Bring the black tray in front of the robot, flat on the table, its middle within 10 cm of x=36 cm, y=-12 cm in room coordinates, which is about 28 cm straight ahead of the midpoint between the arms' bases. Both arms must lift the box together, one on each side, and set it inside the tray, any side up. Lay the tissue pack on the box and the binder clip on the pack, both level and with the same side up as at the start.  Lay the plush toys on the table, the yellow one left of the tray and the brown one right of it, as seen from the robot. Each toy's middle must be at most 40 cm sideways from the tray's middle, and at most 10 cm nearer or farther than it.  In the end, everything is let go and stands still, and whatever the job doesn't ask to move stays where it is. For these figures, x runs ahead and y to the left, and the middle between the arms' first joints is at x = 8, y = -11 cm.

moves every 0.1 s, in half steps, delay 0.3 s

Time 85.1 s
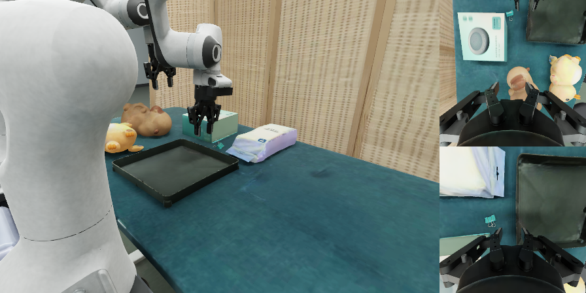C522 R486572463492600495429491430048e466442372 L444543513507600497436502423065e374426431

R543482559516492520526 L568526550482506486509
R542494566516492520518 L566538547482508486500
R542500570519492522510 L561548541482508486500
R545504573518492520500 L557556538482508486500
R543504572518492520500 L550556532484508486500
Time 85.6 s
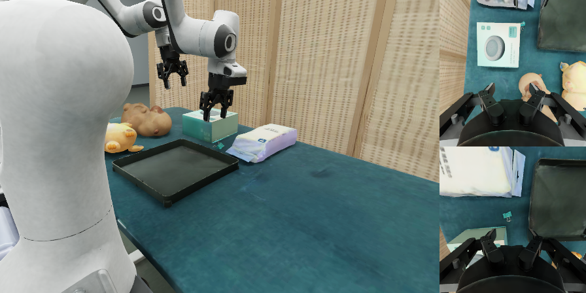C522 R496564472487599506430495428079e470442371 L455546522515598490437501423083e382432442

R538502568516492518500 L544552529486508487500
R529500559514494516500 L537542524489506489500
R513498543510494515500 L530524519491506491500
R506496536508494513500 L528518515493506493500
R504494532508494513500 L526514513495506493500
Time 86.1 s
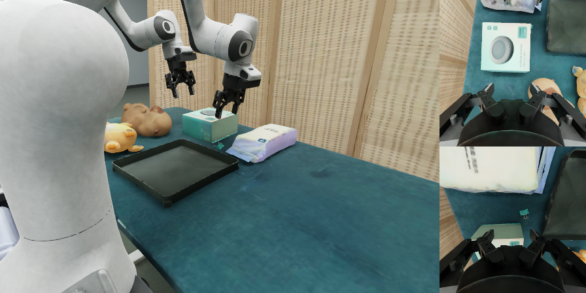C522 R506565483481597516432499427085e477449375 L462557527521596482436500423085e388439452

R503492528508494513500 L523514511495506493500
R505494524506494513500 L521514510495506493500
R505494522506494513500 L520514512495506493500
R505494522506494513500 L520512512497506492500
R503494522506494513500 L520512512497506492500
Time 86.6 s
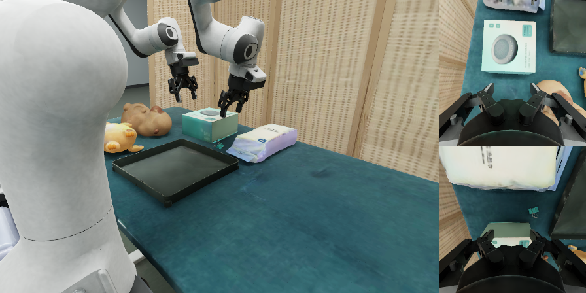C522 R510565488480596520432501427085e480453377 L465562528523595480436499423085e390443457

R502494518505492511500 L519510510497506494500
R498492514503492512500 L517506510497506494500
R493492509503494512500 L517502510499506494500
R491492507503494512500 L515500508499506494500
R491492505503494512500 L515498506499506494500
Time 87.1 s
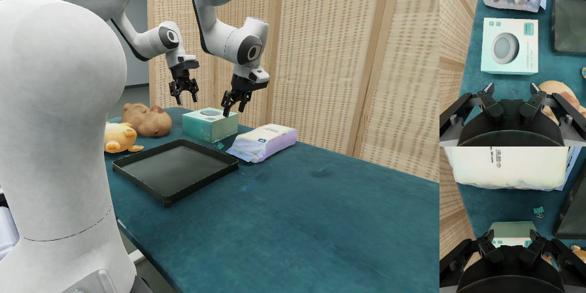C522 R512565491479595521432502427085e482456378 L465565529524595478436498423085e391444459

R490492503503494512500 L515496506499506494500
R494492503503496510500 L515496506499506494500
R496496500501498506500 L513498507500504496500
L506500503
R496500500
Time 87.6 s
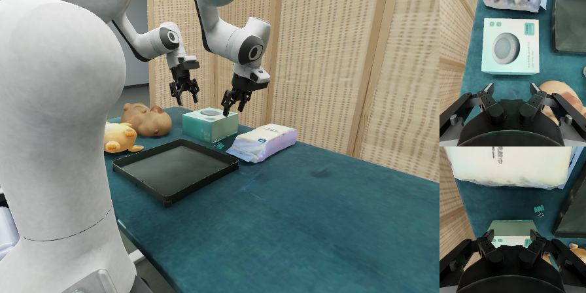C522 R512565492476594522433500425085e483457379 L466565529525594478435499424085e391445459

R496502502
hold
L500498496
L500496498
L498498498
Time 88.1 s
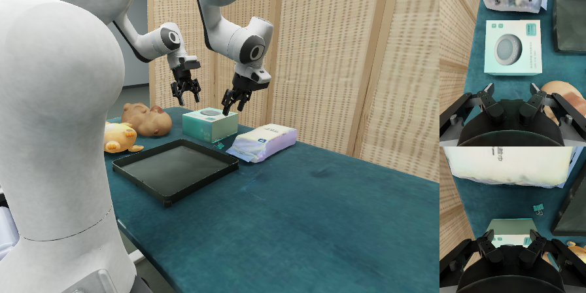C522 R511564492473594522434499425085e484457378 L468565530526594478434500425085e391446460

hold
hold
hold
R498524500 L500524498
R496550502 L504548496
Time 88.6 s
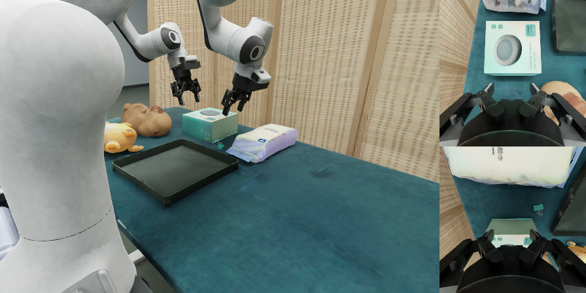C522 R511565492473594522434499425085e484458379 L468565530526594477434500425085e392446460

R495574505 L505574493
R495588511 L509590495
R492582519 L517586492
R491572527505500495500 L525576489
R484544536505498493500 L534548484
R479522541505498493500 L542524479
R471506546505500493500 L548506476
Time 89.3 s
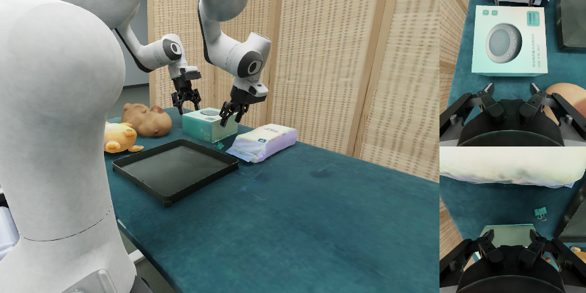C522 R509577492471594520434496425085e485463382 L468577528525594475434497425085e394451463

R469500548503502494500 L551500472
R467490548503502494500 L551490470
R458482555504502496500 L558480461
R456456552 L554456459
R453430548 L551430456
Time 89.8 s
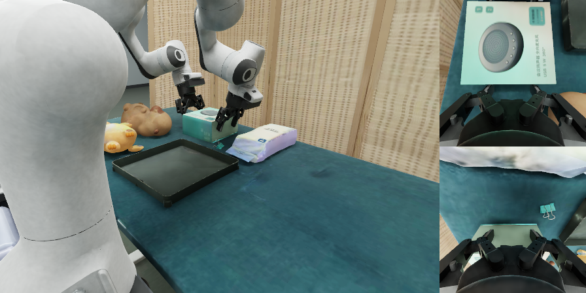C522 R505581496472594520435497424085e484467385 L472582525525594476434499425085e397453464

R449408544 L549408452
R444392539 L546394448
R441408533 L542414445
R439432529 L541442441
R439456527 L539470439
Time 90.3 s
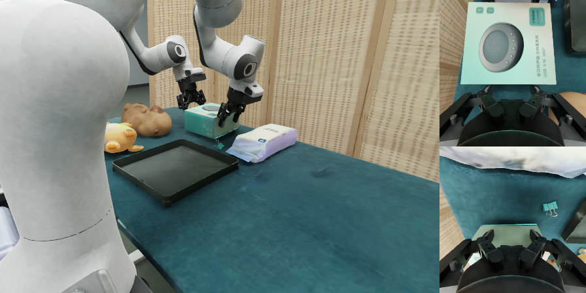C522 R507576498474594520435499424085e483466385 L474575527526594479435501424085e396451463

R439472525 L539486437494502503500
R439478525 L539492437494502503500
R439476527 L539490439
R439476529 L539490439
R439476529 L539490439
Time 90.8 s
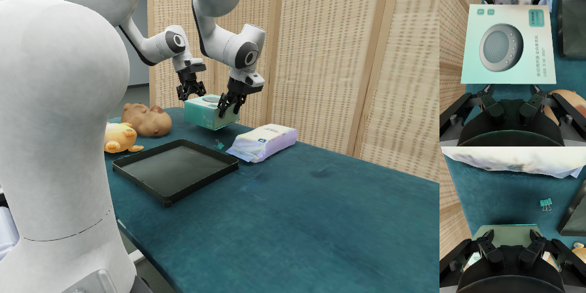C522 R508569499475595520435499424085e482462384 L474568528527594479435502424085e394447460

R427470511 L538486411
R412466492 L539480383
R405460465 L530474358
R401452447506504501500 L524468340
R405450465508504503500 L528468358
R403448459510504503500 L525468352498504498500
R400450455513504505500 L523472348
R397452446513504505500 L517476339
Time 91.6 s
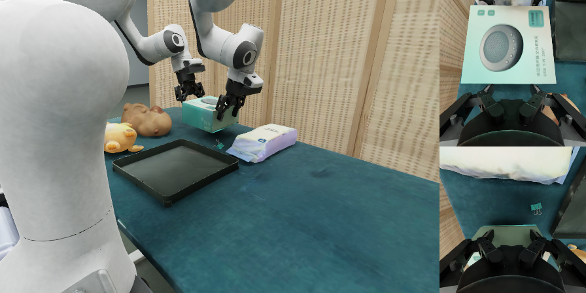C522 R506570490475595517435497424085e481457380 L472567520524595478434499425085e393444456

R404456467513502505500 L524478358
R403456463513502505500 L521478355
R403456461515502504500 L519478353497502494500
R399458449515502504500 L516478341497502494500
R406460469512502503500 L522480361497502494500
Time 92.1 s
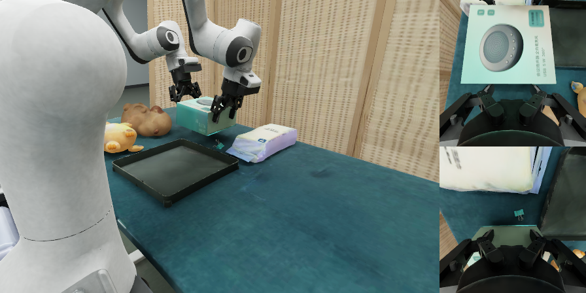C522 R502568477476596516434496425085e477447372 L469565507523595478433499425085e389437448

R405460465512502503500 L521480357
R405462461512502503500 L519480355
R401464449512504503500 L516482345
R400466441510504501500 L513482335498504496500
R407466465510502501500 L520480361
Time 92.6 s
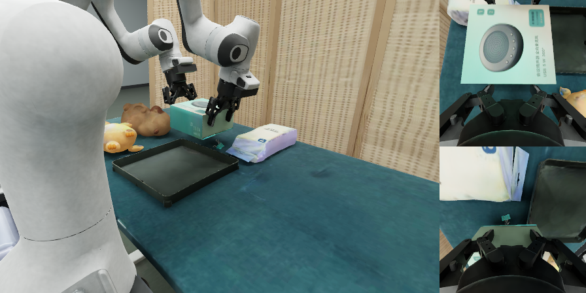C522 R498567464475595518433496426085e474440364 L465565494523595477433499426085e386433441

R407466465510502499500 L518480361
R409466460510502499500 L516480359
R407470448510502499500 L511484350
R408472438510502499500 L508484342
R407474432508502499500 L505484338500502496500
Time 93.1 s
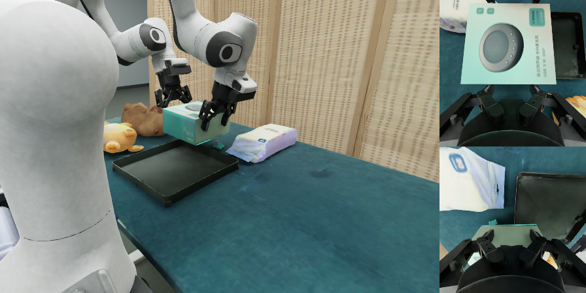C522 R494566450474595519432496427085e469433356 L461565480523594477432499427085e382429433

R409476430508502499500 L503484339
R411480430506502497500 L503486341
R413484432506502497500 L502488345500504496500
R416490433506502497500 L502492349
R418496433506502497500 L503498351
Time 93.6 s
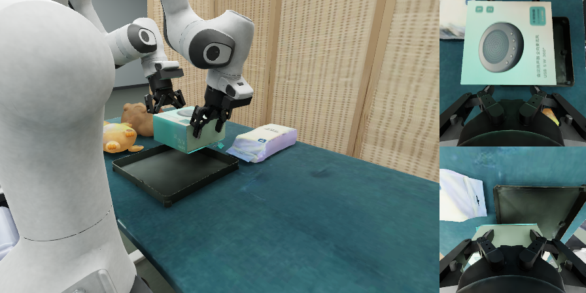C522 R488566433473594521431496427085e461428347 L456566464524594477432499427085e378426425

R424512451 L507514368
R432524470 L513524388
R439522493 L520522411
R447524512 L528526430
R453526526 L533526442
